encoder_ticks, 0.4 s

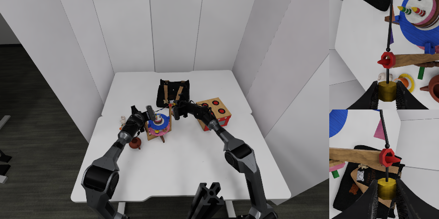R joints 24 130 -124 17 24 -107, 574 23 263, 73 52 -44, 39 20 90, 19. L joints -18 93 -81 29 38 36, 466 232 264, 72 8 -69, -63 -33 -70, 19. Camera -129 78 961, 68 1 -73, 0 -100 -2
2321,3528,642,2236,2319,832,19,1843,3101,1125,2374,2485,2452,19

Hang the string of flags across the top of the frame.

2321,3532,635,2241,2329,825,42,1844,3105,1118,2372,2497,2452,42
